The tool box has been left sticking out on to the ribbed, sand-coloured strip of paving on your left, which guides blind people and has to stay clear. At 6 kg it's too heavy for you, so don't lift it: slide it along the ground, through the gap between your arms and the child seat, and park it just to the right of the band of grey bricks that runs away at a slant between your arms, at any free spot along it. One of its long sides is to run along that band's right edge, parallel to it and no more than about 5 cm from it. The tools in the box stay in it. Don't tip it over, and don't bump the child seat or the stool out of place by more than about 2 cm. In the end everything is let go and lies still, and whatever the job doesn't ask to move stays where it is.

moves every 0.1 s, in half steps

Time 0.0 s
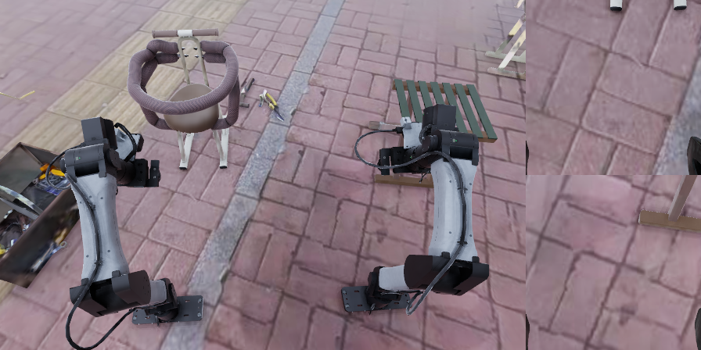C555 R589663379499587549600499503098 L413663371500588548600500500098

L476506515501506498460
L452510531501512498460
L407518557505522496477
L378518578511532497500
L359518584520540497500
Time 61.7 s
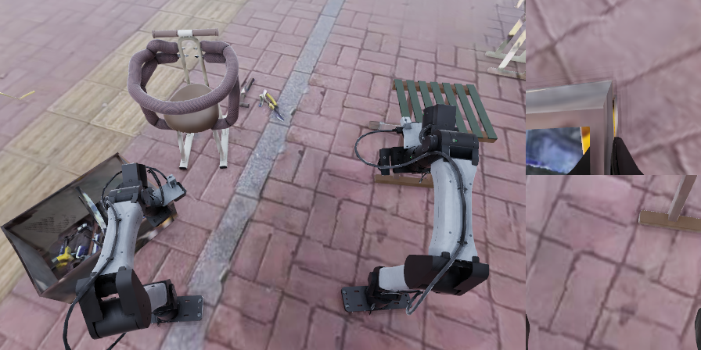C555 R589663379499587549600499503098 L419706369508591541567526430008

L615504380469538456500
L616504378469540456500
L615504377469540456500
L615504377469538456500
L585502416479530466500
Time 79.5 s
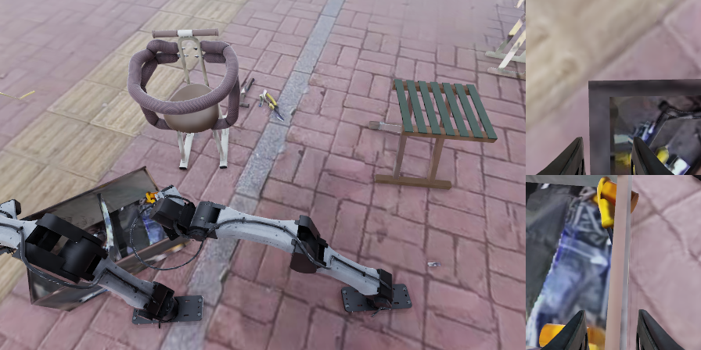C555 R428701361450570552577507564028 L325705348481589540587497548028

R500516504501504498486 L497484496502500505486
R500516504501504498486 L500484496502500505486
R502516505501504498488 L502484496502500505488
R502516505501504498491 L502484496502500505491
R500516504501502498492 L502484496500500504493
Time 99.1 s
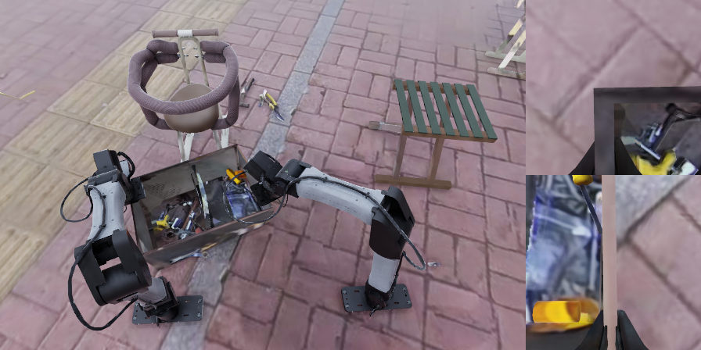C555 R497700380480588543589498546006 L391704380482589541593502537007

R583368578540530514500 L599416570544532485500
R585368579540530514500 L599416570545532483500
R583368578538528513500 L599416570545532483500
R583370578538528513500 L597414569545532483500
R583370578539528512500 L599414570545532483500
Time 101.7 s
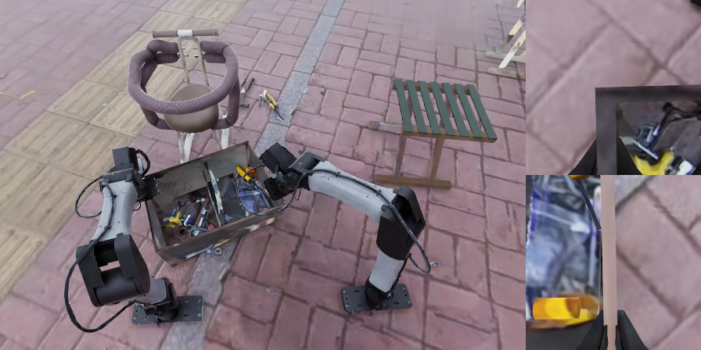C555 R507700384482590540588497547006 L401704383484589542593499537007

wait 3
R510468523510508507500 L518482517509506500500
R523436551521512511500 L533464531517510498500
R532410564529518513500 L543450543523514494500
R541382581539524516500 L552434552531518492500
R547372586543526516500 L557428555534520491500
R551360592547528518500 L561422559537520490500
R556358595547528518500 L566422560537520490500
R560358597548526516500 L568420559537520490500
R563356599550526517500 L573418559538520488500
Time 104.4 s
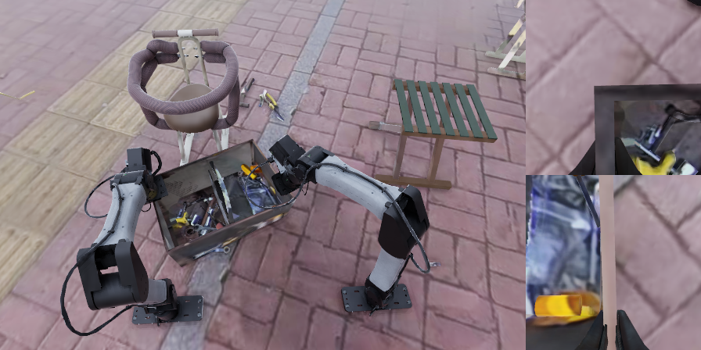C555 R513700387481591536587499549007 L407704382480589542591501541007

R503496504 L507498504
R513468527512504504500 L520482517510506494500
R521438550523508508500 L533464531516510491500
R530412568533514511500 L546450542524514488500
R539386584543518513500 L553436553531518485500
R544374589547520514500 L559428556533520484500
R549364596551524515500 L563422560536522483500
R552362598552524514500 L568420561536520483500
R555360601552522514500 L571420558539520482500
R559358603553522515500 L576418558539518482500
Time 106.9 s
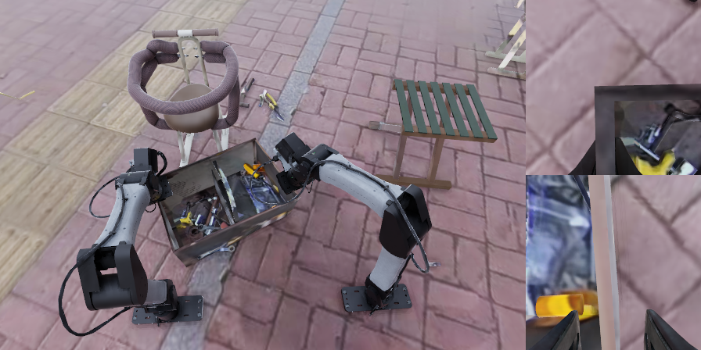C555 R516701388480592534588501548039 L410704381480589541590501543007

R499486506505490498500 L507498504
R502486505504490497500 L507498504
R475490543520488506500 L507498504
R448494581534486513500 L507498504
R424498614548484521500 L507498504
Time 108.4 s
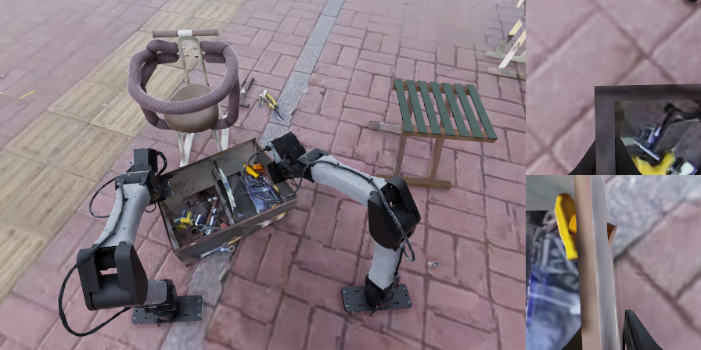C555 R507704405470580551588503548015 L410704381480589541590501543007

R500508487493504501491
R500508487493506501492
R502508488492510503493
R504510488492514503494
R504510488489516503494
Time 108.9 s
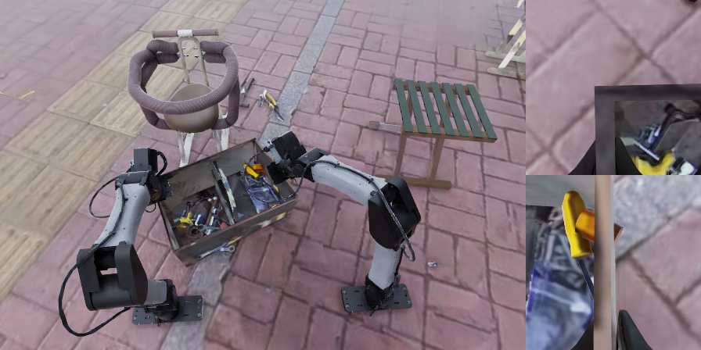C555 R506704405468580550585501553009 L410704381480589541590501543007

R504510488489518503495
R504510488488520505495
R506510489491520504504
R506510489489520503500
R507512490489520503500
R492496503501506503519
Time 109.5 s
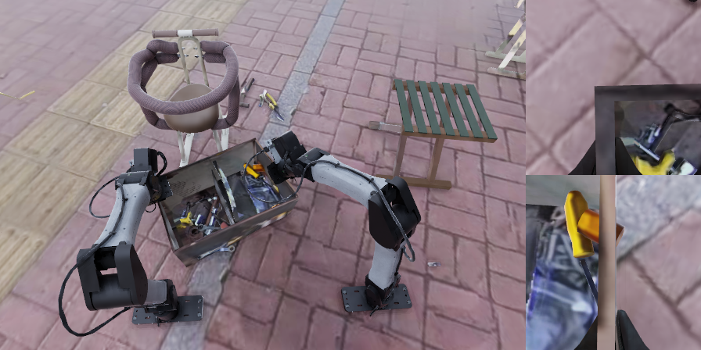C555 R506704405468580550585502552010 L410704381480589541590501543007

R479480514512492499519
R479478514514486496492
R481476515516482495488
R477478510513482498492
R479480509512490499494
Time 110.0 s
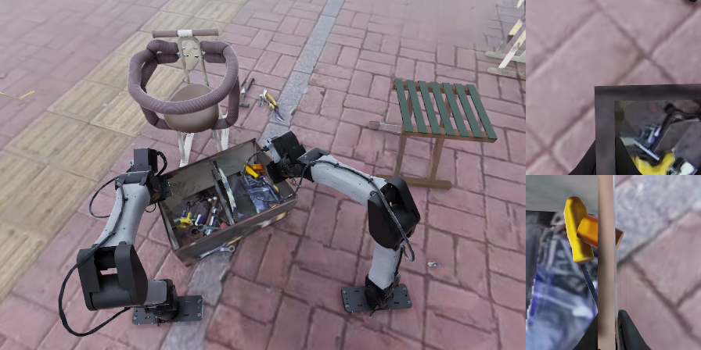C555 R506704405468579551585501552007 L410704381480589541590501543007

R485482508510490498495
R485484508507490499495
R483484507507490499495
R483484507507490499495
R498426542526500507504 L514490507508502497500
R512368576544510514500 L529478518516506495500
R527316598561520521500 L542468522521510491500
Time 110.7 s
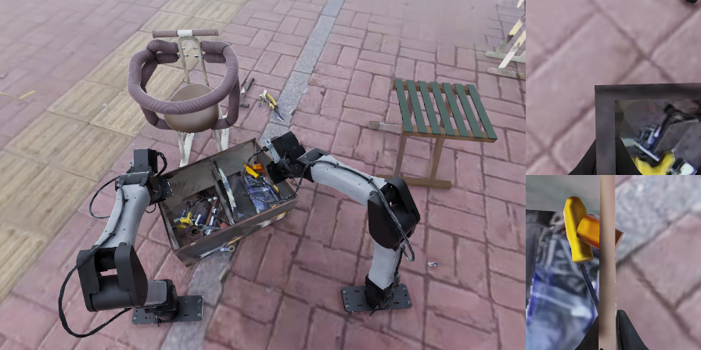C555 R506704405468579552585500553007 L410704381479588542590500543007

R542264617575528528500 L555458529524514488500
R552242625583532530500 L558454531524516485500
R560220631589534533500 L565450532525518484500
R563216633591534534500 L569450532525518484500
R566214637591534532500 L572448531525516482500
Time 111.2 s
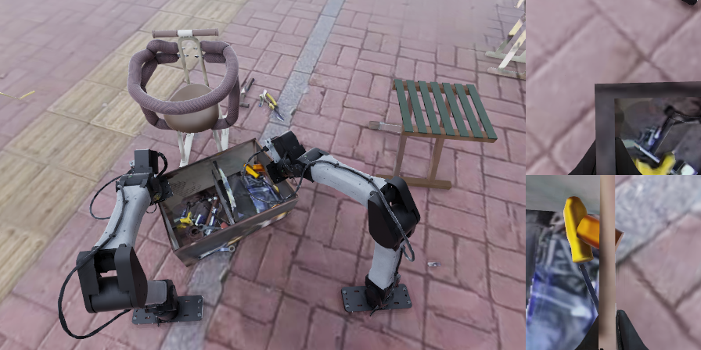C555 R506703405468579552585500553006 L410704381479588543590501543007

R568208637593532533500 L574448530525516482500
R569204638595532534500 L577446529526516480500
R570200641597532535500 L577446529526516480500
R570196641599532536500 L577446529526516480500
R569192643601532535500 L577444529526514480500
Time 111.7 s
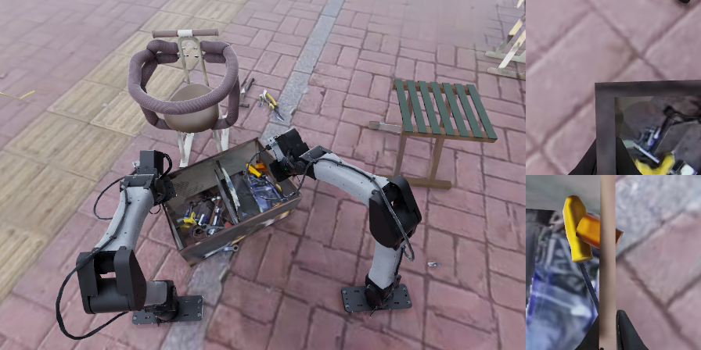C555 R508703407468580551584500554006 L413704381479587544590500544007

R569188643603532536500 L578444528526514480500
R568186642603530536500 L578444528526512480500
R565186643603528536500 L577444525525512479500
R563186642603528536500 L577444525525512479500
R560186643605526537500 L576444524525510479500
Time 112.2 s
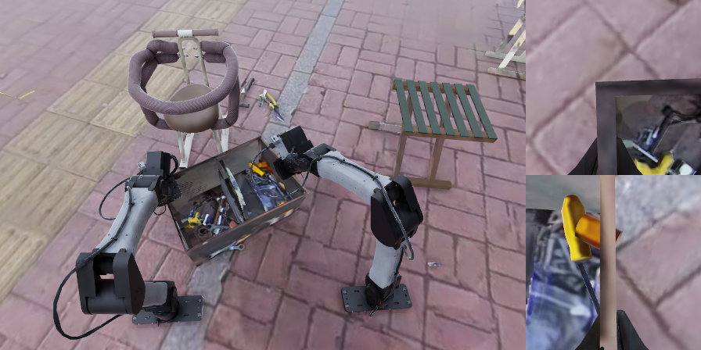C555 R511703408468581550583499556006 L417704380479587544589499546007

R559186642605526537500 L574444523525510479500
R557186641605524537500 L574444523525508479500
R555186640606524535500 L576444522525508479500
R554186642606522535500 L576444522525508479500
R552186641606522535500 L576444522525508479500
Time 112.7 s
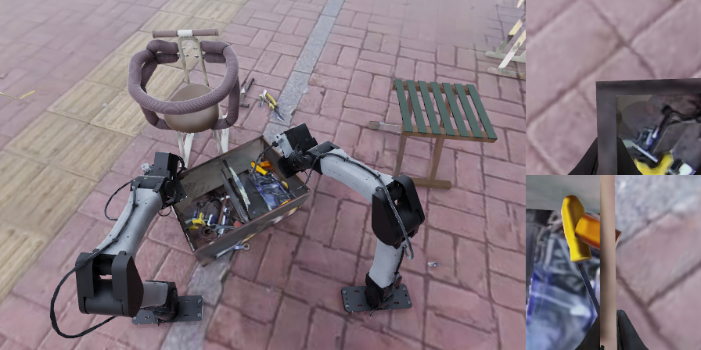C555 R514703410467581549582499558006 L420704379478587543588499548007

R552186641606520535500 L576444522525508479500
R550186642607520534500 L576444524525506479500
R548186641607518534500 L576444524526506477500
R546186640607518534500 L576444524526506477500
R545186641608516535500 L576444524526506477500
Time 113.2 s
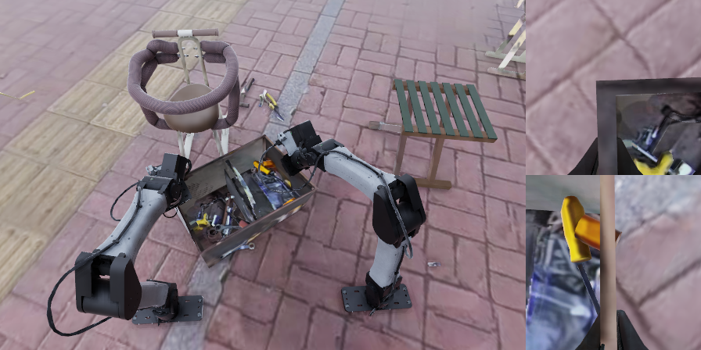C555 R517703411466581548580499560006 L424704377476587543586498551007

R543188641608516535500 L576444524526506477500
R543188641608516535500 L576444524524504476500
R542188640609514533500 L576444524524504476500
R541188641609514533500 L576444527525504475500
R541190641608514532500 L578444528525504475500
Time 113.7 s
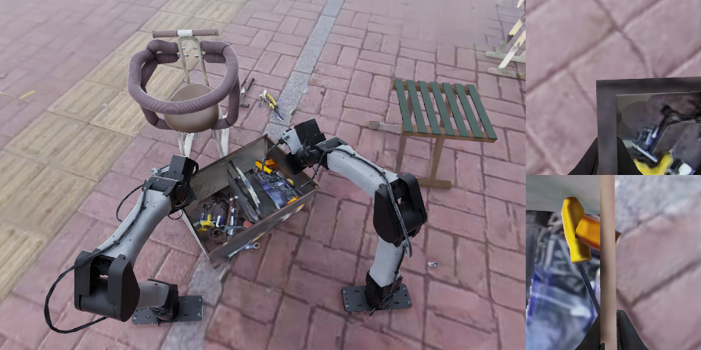C555 R519703413464581546578499563006 L428704376475587542584498554007

R541190641608514532500 L578444528525504475500
R539190640608512532500 L580444529525504475500
R538190642608512530500 L580444529525502475500
R538192642608512530500 L580444529523502474500
R536192641608510530500 L581444531524502472500
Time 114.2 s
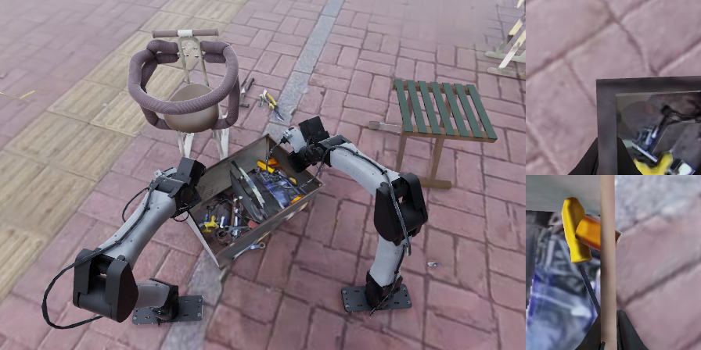C555 R521702414462581545576499565006 L431704374474587541583498556007

R535192643608510530500 L581444531524502472500
R535194643608510530500 L582444532524502472500
R510266618586502525500 L557458525517498480500
R486340595564496520500 L532472521513494489500
R462418550535490514500 L498486512505492498500
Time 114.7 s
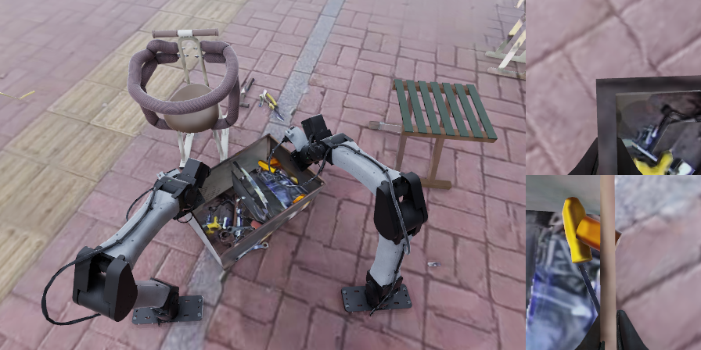C555 R522702414461581544574499567006 L433704372473587540581498558007

R443496506507482508500 L468500501498488508500
R445494510509484509500 L470500502498488508500
R452492513510486507500 L474500502499490506500
R452492513510486507500 L474500502498490508500
R452492513510484507500 L474500502498490508500
R452492513509484509500 L474500502498490508500
R452492513509484509500 L474500502498490508500
R452492513509484509500 L474500502498490508500
R452492513509484509500 L474500502498490508500
R452492513511484510500 L474500502498490508500
R452492513511484510500 L474500502498490508500
R452492513509484509500 L474500502498490508500
R452492513509484509500 L474500502498490508500
R452492513509484509500 L474500502498490508500
R500500500500500500500 L500500500500500500500
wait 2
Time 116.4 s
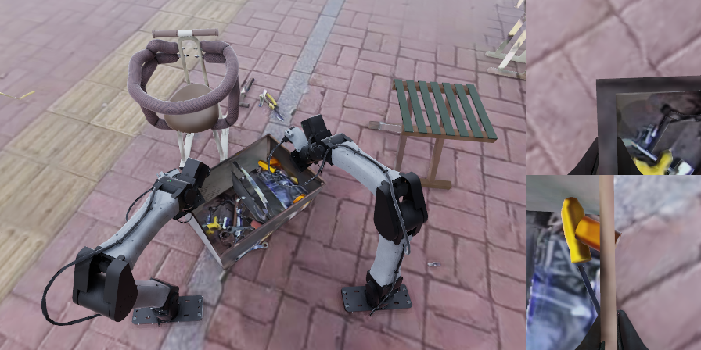C555 R522702414462581544575499566006 L433704372473588540582498558007

hold
hold
R506442535527504514500 L515488510506500497500
R517382570556510527500 L534476522512502495500
R526328588574514532500 L548464530517506489500
R539274611587520532500 L559452538523508483500
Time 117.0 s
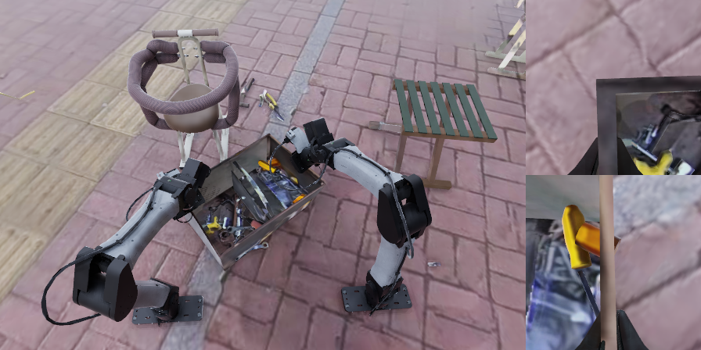C555 R522702414459578548575499566006 L433704372473587540581498558007

R546252615589522529500 L567448540525510479500
R551228622597524531500 L572442543527512478500
R553226623597524531500 L577442543526510476500
R556222625598522529500 L582442541526510476500
R557218627600522528500 L584440542527510474500
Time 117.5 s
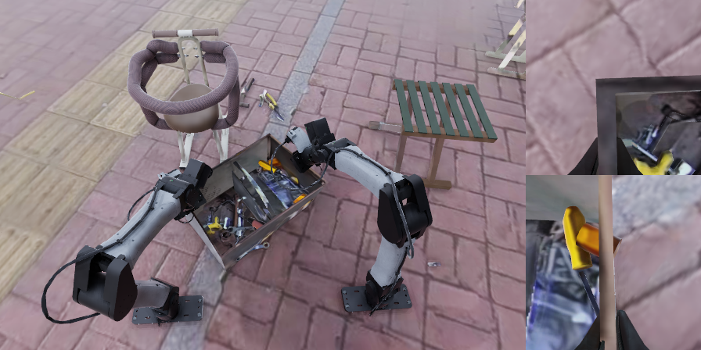C555 R523702415458577547575500567007 L434704372473587540581498559007

R556214629602522529500 L587440541527508474500
R558210630603522527500 L589440542528508472500
R557208632604522526500 L589438542528508472500
R557204632606520526500 L590438543529508470500
R558200635607520525500 L591438541529508470500
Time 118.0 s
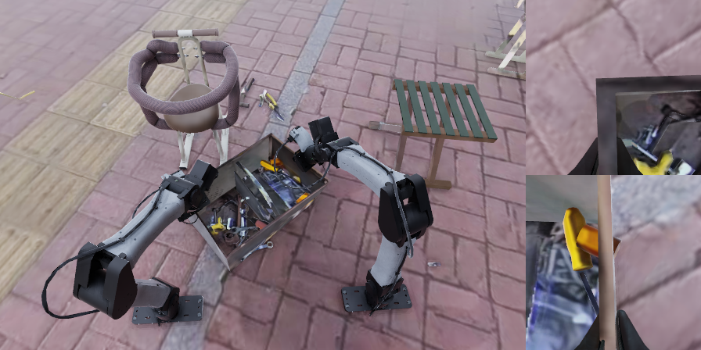C555 R524702415457577547574500568007 L437704371472587540580498560007

R558202635607518525500 L594438541528506469500
R555202635607518525500 L594438541528506469500
R555204635608516523500 L597440540528504469500
R552206636606514522500 L598440538528504468500
R552206638606512522500 L599440536528502468500
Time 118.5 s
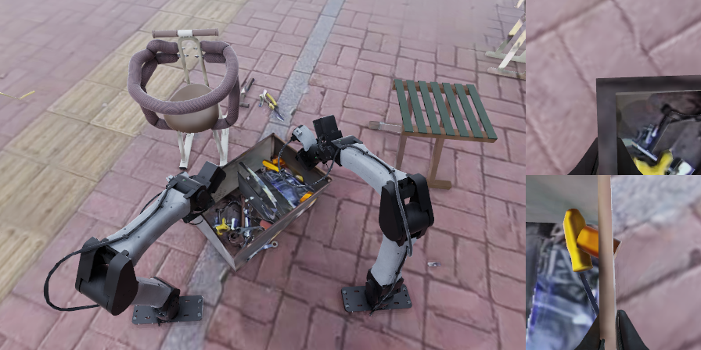C555 R527702417455577546572500570007 L441704369471588539578498562007

R550208637606512522500 L601442535528502468500
R549210639607510520500 L601442535528500468500
R547210638607510520500 L601442535527500467500
R545212637605508519500 L601444535527500467500
R544214636605508519500 L601444535528500465500
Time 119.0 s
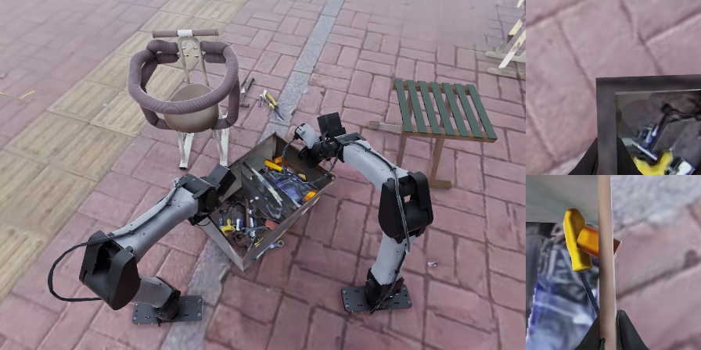C555 R529702418454577544569500573007 L445704367470588537576498566007

R543216638605508519500 L601444535528498465500
R541218637605506519500 L603446536528498465500
R541220637605506519500 L604446534528498465500
R539220636605504519500 L606446535528498465500
R540222634605504519500 L606448535528498465500
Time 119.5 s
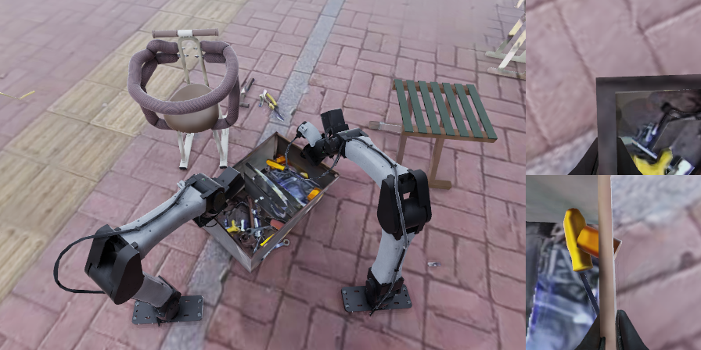C555 R531702420452578541566500575007 L449704365469588535572498569007

R538224633605504519500 L606448535528498465500
R536226632605504519500 L606448535529498466500
R536228632605502519500 L607450534530498464500
R536230632603502518500 L608450535529496463500
R536232632604502517500 L609450533529496463500
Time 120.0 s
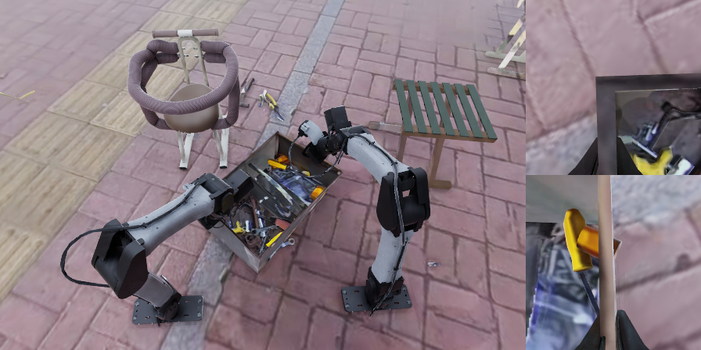C555 R533701421451578539562500578007 L454704363467588533569499572007

R536234632604500517500 L611452534529496463500
R535236631603500518500 L610452536529496463500
R534238629602500517500 L611454534529496463500
R534240629602500517500 L611454534529496463500
R532242628602498517500 L611454534530496464500
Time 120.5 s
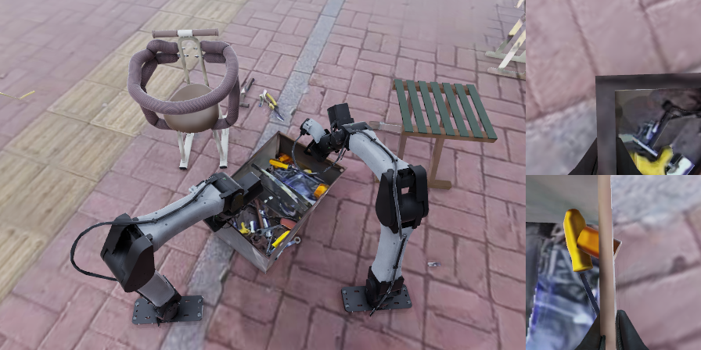C555 R534701423449578537559500581007 L458703361466589530566499575007

R532244628602498517500 L613456535531496462500
R531246625602498517500 L614456533531496462500
R531248625600496516500 L613456535529496461500
R529248624600496516500 L613456535528498460500
R529250624600496516500 L615456536527498458500
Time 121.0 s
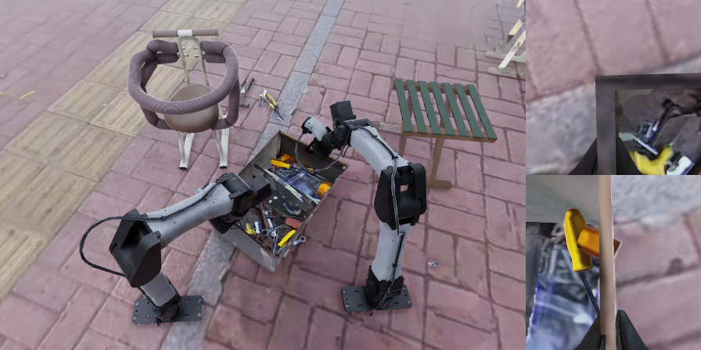C555 R536701424448578534555500584007 L463703359466590528562499578007

R515314601577496516500 L581470531522496471500
R499378579553494515500 L547482527517496484500
R483446541527494512500 L505492521513496500500
R470512505500492509500 L468502513505496516500
R472510506500492509500 L470502514505496516500
R475508509503492508500 L474502511506496514500
R479508509503494508500 L476502512506496514500
R479508509503494508500 L476502512506496514500
R479508509503494508500 L476502512506496514500
R479508509503494508500 L476502512506496514500
R479508509502494510500 L476502512506496514500
R479508509503494508500 L476502512506496514500
R479508509503494508500 L477502513507496513500
R479508509503494508500 L478502511507496513500
R479508509503494508500 L478502511507496513500
R479508509503494508500 L478502511507496513500
R479508509503494508500 L478502511507496513500
R491450534525496513500 L508494515511498501500
R503392558546498515500 L538484518513500489500
R506342575565498518500 L555474524519502481500
R505292593584498522500 L567466531523504474500
R508272597593498522500 L574462535527504471500
R508250601601498524500 L580458538528504468500
R508248604601498524500 L587456537528504465500
R510246605602496522500 L592456535526502464500
R511242608603494523500 L598456533525500461500
R513240609603492523500 L602454534526500459500
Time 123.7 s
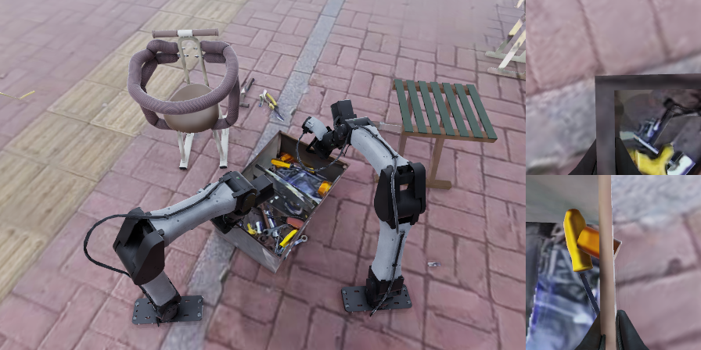C555 R536701425447578534554500584007 L464703359465590526561501579007

R512238610604492521500 L609454533526500455500
R514234611606490522500 L615454531527500453500
R513232613606488522500 L620452529526500450500
R515230614606488522500 L625452530527498449500
R515234614606486522500 L629452530525498448500
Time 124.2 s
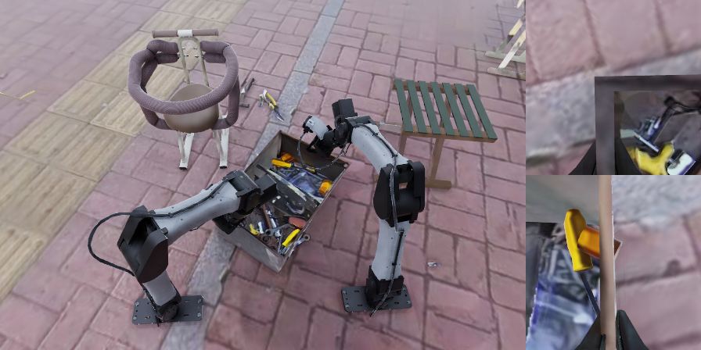C555 R537701425446578532552500586007 L466703358465591524559501581007

R513236613606486522500 L629452530524498447500
R511238612604486521500 L629452530524498447500
R510240609604486521500 L630452528524498445500
R508242608603486523500 L632452529524498445500
R508244606603484523500 L632452529523498444500
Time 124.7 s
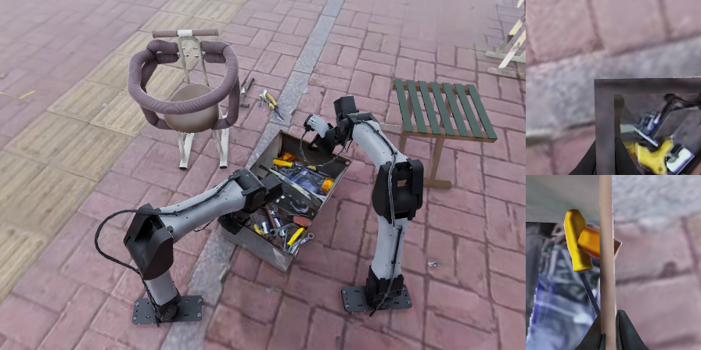C555 R538701427445578530548500588007 L470703356468593520555501583007

R508248606602484522500 L634452528524498442500
R506250605602484522500 L635452526524498442500
R504252604601482524500 L636452524524498442500
R503254601599482523500 L638452525524498442500
R503256601599482523500 L640452526522498441500
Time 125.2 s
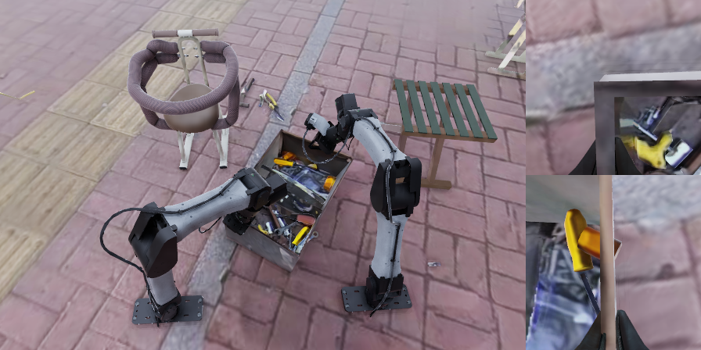C555 R539701429444578527544500590007 L475703355471594517552501585007

R502258598598482525500 L643450525521498439500
R501260598598482525500 L643450525520500436500
R499262597598480525500 L645448525519502433500
R500264595595480525500 L648446524516502431500
R498266594595480525500 L652444524515504429500
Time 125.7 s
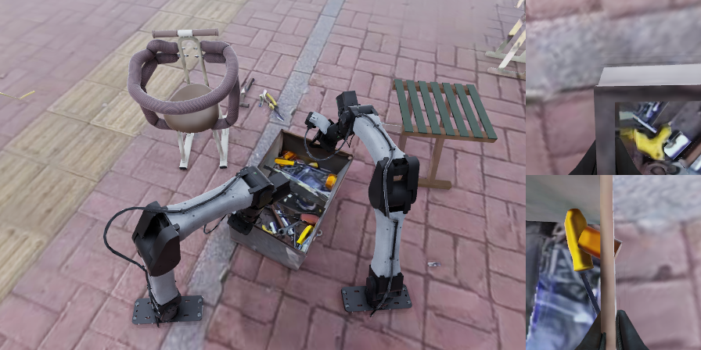C555 R540701430444579525540500592007 L479703354476596513548500587007

R497268591594480527500 L652444524515504429500
R496270588594480527500 L652442524515506429500
R496272588592480526500 L655440523514508426500
R495274588592478528500 L658438522513508423500
R494276585592478528500 L661436521512510422500
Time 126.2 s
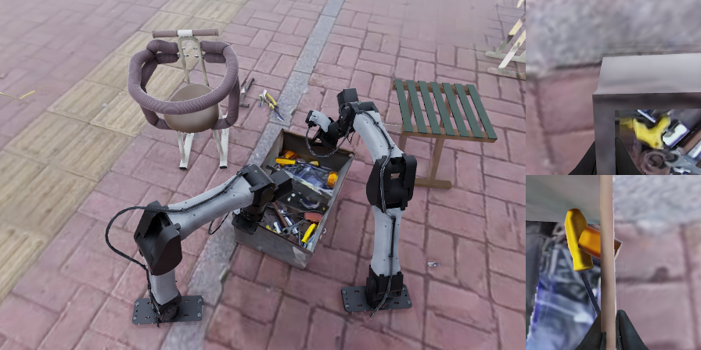C555 R540701432443579522536500593007 L483703353484598508545500589007

R493278582591478530500 L661434521512512422500
R492280579591478530500 L661432521512512422500
R492282579589478529500 L663430521512514421500
R490284579588476531500 L666428520511514420500
R491286577588476531500 L669426519512514418500
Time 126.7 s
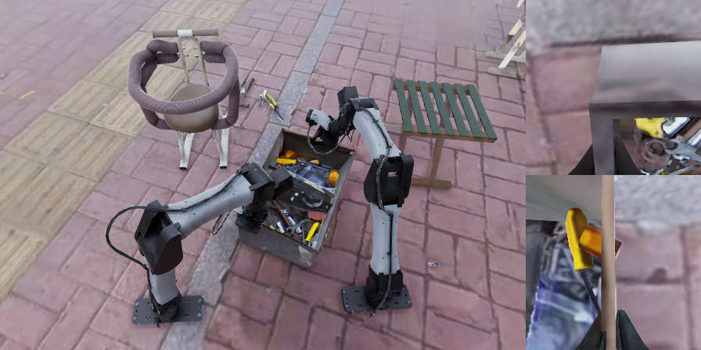C555 R541701433442580519532500595007 L487703352491600504543500590007

R490288574587478532500 L669424519512516418500
R489292571587478532500 L668422521512518418500
R488292570584476533500 L669418519512518418500
R488294570584476533500 L673416519511520415500
R490346558566480530500 L637442516507516436500
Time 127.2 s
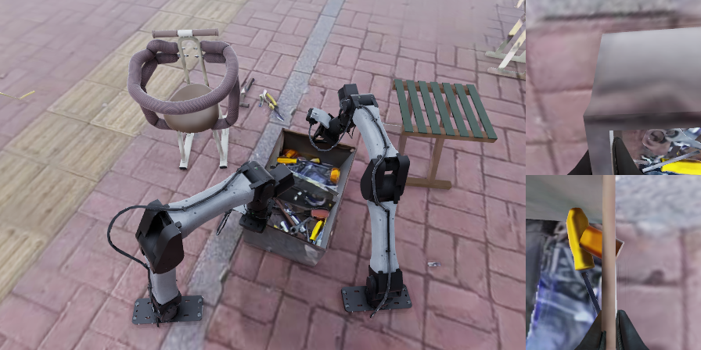C555 R542700434442580516528500596007 L492703351499600499541501591008

R488398544545486526500 L592466510505512457500
R490456519521490520500 L538488504499510484500
R492510498499494515500 L491510495494506506500
R492510498499494515500 L493510496494508506500
R491508500499494515500 L497510494494508506500
